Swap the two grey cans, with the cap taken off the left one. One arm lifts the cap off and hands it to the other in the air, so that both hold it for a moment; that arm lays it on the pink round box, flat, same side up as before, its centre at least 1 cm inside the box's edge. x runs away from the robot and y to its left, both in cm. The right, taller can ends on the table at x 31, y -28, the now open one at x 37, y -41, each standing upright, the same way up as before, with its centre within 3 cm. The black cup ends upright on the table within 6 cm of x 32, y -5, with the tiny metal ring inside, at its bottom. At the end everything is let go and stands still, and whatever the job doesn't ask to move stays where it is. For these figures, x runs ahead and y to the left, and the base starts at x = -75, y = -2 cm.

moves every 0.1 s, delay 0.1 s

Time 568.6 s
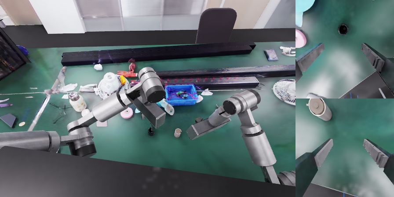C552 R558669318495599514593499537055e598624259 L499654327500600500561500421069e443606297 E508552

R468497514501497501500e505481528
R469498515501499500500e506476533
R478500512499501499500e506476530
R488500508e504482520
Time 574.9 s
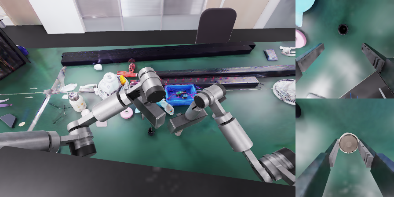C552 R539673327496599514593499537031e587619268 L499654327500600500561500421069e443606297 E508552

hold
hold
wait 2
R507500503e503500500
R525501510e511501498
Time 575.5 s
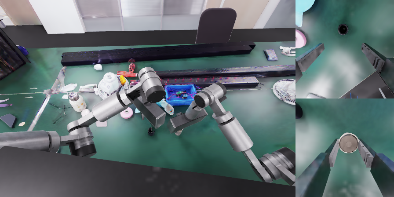C552 R539672327495599514593499537031e588619268 L499654327500600500561500421069e443606297 E508552

R548503516499500501490e520502496
R567503520e527502494
R580503519e532501493
R585501515e533500492
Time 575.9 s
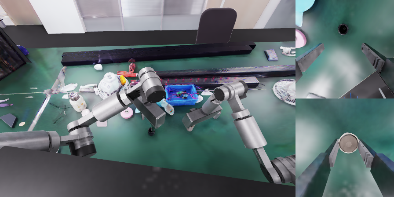C552 R561673334494599513592501539031e596620267 L499654327500600500561500421069e443606297 E508552

R581500510e530499491
R567499505e524499492
R542499502501501499490e515499494
R516499500e506500497
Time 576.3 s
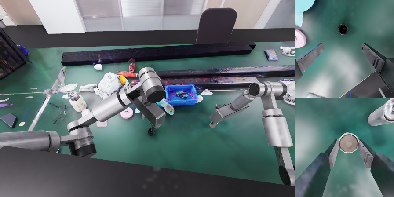C552 R592673338495599513593500537031e607620264 L499654327500600500561500421069e443606297 E508552

R503500500
hold
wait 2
R500503499
R500506500
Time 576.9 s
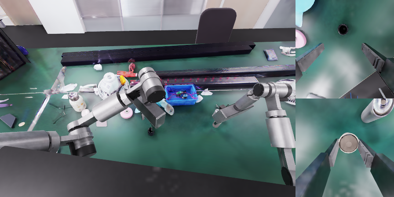C552 R594673338496599514593499537031e608620263 L499654327500600500561500421069e443606297 E508552

R500508500
R500508500
R500506500
R499504500
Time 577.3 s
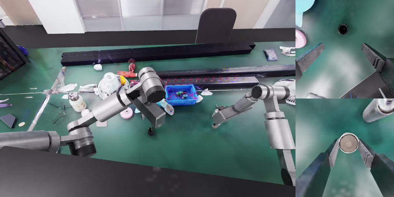C552 R594676338495599514593499537031e608621262 L499654327500600500561500421069e443606297 E508552

R499501500500500500525
R500500500500500500525
R500499500500500500518
hold
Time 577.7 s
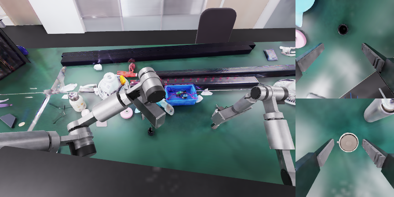C552 R594677338495599514593499537053e608621262 L499654327500600500561500421069e443606297 E508552

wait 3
R500497500
R501494500
R500486500
R500480500
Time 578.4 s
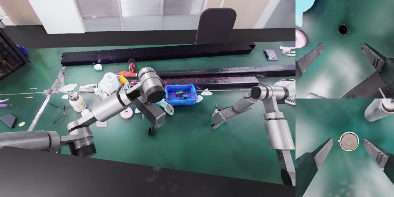C552 R594676337495599514593499537056e608621262 L499654327500600500561500421069e443606297 E508552

R500480501
R500483500
R500491500
R500497500
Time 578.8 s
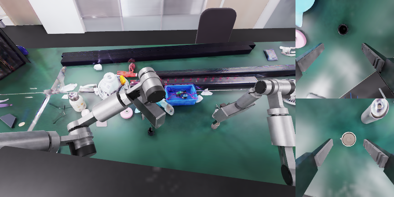C552 R593669338496599514593499538056e608619264 L499654327500600500561500421069e443606297 E508552

hold
hold
R503499507e498496505
R510498523500501500500e494489515
R515497537501502500500e490481525
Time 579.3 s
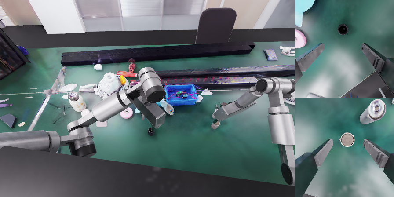C552 R595668340495599513593500537056e608617266 L499654327500600500561500421070e443606297 E508552

R514496541e489476529
R509497533500499500500e489476526
R503498521e492482518
R500499508e496491508
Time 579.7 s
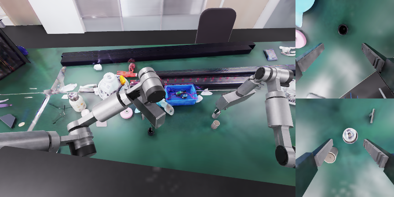C552 R600668354495599514593499537056e604610276 L499654327500600500561500421070e443606297 E508552

R500499502
hold
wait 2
R500503500
R500506501
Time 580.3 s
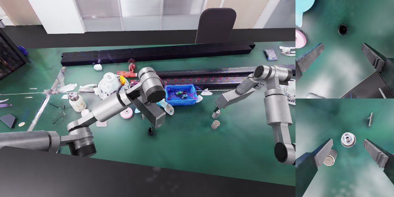C552 R600668355495599514593499537056e603608277 L499654327500600500561500421070e443606297 E508552

R500507501
R500506501
R500505501
R500505500
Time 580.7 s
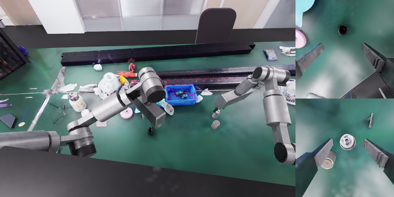C552 R600670356495599514593499537056e603609277 L499654327500600500561500421070e443606297 E508552

R500505500
R500505501
R500504501
R500503500
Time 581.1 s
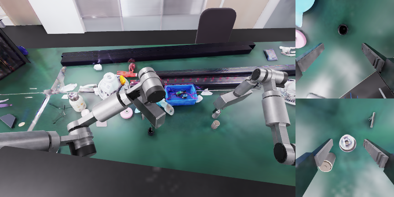C552 R600672357495599514593499537056e603609277 L499654327500600500561500421070e443606297 E508552

R500503500
R500504500
R500503500
R500503500
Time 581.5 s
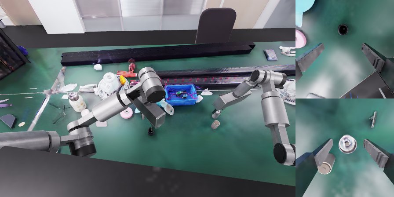C552 R600673357495599514593499537056e603609277 L499654327500600500561500421070e443606297 E508552

R500503500
R500503500
R500504500
R500504500
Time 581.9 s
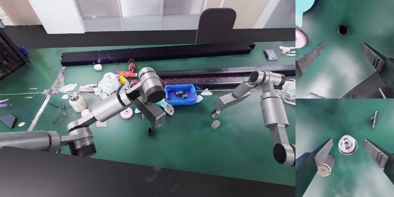C552 R600675357495599515593499536056e603609276 L499654327500600500561500421070e443606297 E508552

R500503500e495499501
Re495498502
hold
hold
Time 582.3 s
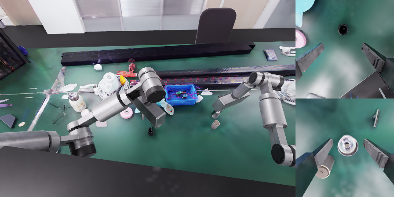C552 R600676357495599514593499537056e602610276 L499654327500600500561500421070e443606297 E508552

hold
R501500500499500500465
R500499500499499500465
R500499500500499500475
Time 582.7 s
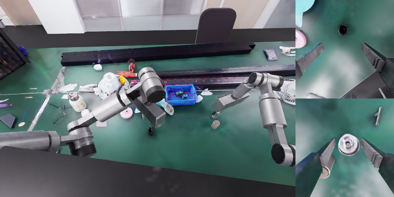C552 R600677356495599513593500537040e602610276 L499654327500600500561500421070e443606297 E508552

R500499500500500500488
R500500500500500500490
R500500500500500500490
R500500500500500500490
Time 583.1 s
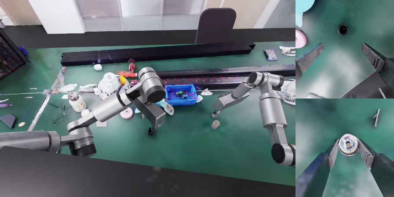C552 R600676356495599514593499537032e602609277 L499654327500600500561500421070e443606297 E508552

R500495500
R500491500
R500487500
R500484500
R500490501
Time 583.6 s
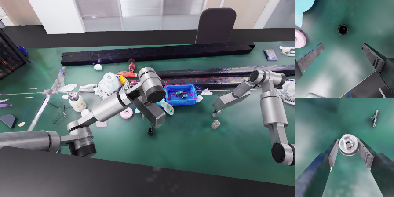C552 R600673356495599513593499538032e602609277 L499654327500600500561500421070e443606297 E508552

R500497501
hold
hold
R497499498e500501498
R489499494501502499490e498507494
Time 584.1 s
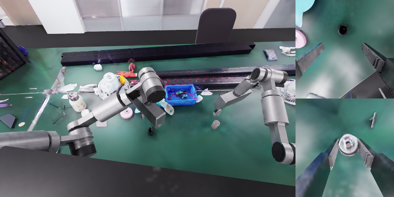C552 R600671356495599514593499538032e602609277 L499654327500600500561500421070e443606297 E508552

R477498487501503499490e496513488
R463499478501503499490e496517483
R451500469e495520479
R443503458e494521477
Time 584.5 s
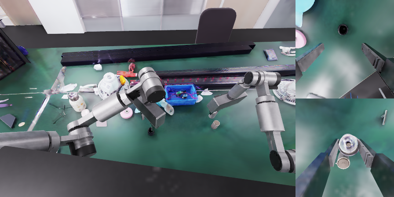C552 R588670350498599516594497533032e601614272 L499654327500600500561500421070e443606297 E508552

R441504451499497501490e495520476
R445504449499496501490e496517478
R457504455498496501490e496513482
R474503470498497501490e497507489
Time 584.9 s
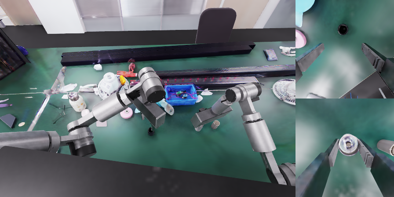C552 R565672331496599515593498536032e599622263 L499654327500600500561500421070e443606297 E508552

R490501488e500503495
R498500498
hold
hold
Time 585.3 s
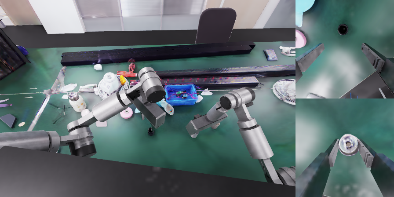C552 R560673325495599513593500538032e598624261 L499654327500600500561500421070e443606297 E508552

hold
R500503500
R500506499
R500507500
R500508500
R500506500
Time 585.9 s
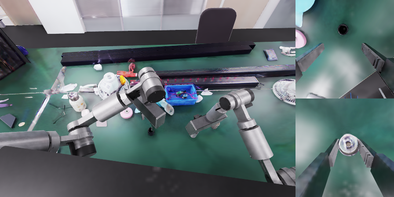C552 R560675325495599513593500537032e598624260 L499654327500600500561500421070e443606297 E508552

R500504499
R500502500500500500525
R500500500500500500525
R500499500500500500517
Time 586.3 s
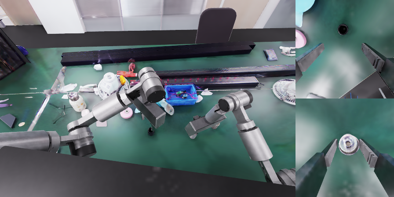C552 R560676325495599513593500537045e598624260 L499654327500600500561500421070e443606297 E508552

hold
hold
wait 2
R500494500
R500488500
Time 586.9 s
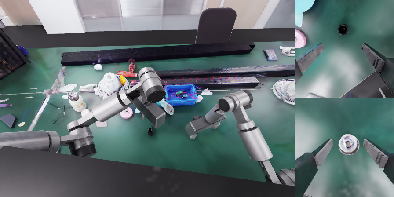C552 R560676325495599513593500537055e598624260 L499654327500600500561500421070e443606297 E508552

R502474497
R505461495
R511455489501500500514
R516454484501500500514
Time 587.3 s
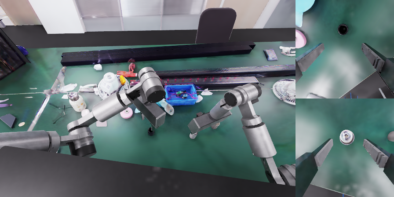C552 R561664323495599513593499538059e599622263 L499654327500600500561500421070e443606297 E508552

R515463485500500500512
R512471489500500500506
R506485494
R502496499
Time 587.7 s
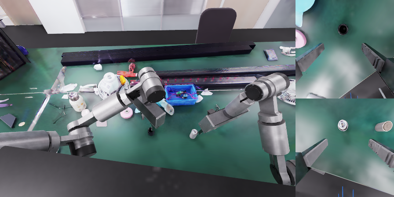C552 R567650317495599514593499538074e601620266 L499654327500600500561500421070e443606297 E508552

hold
hold
hold
hold
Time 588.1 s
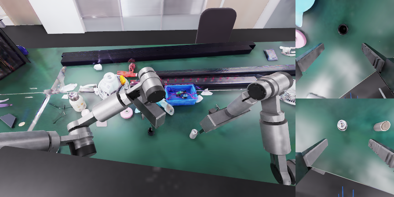C552 R567650317495599514593499537074e602619266 L499654327500600500561500421070e443606297 E508552

hold
hold
hold
hold
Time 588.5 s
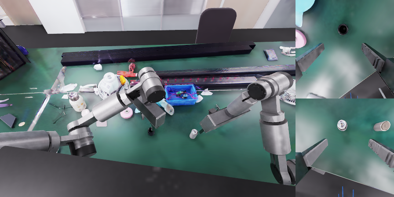C552 R567650317495599514593499537074e602619266 L499654327500600500561500421070e443606297 E508552

hold
hold
hold
hold
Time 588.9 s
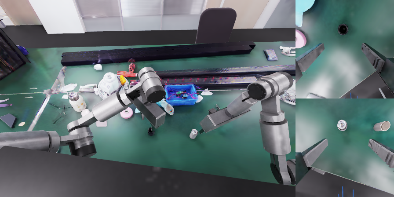C552 R567650317495599514593499537074e602619266 L499654327500600500561500421070e443606297 E508552

done
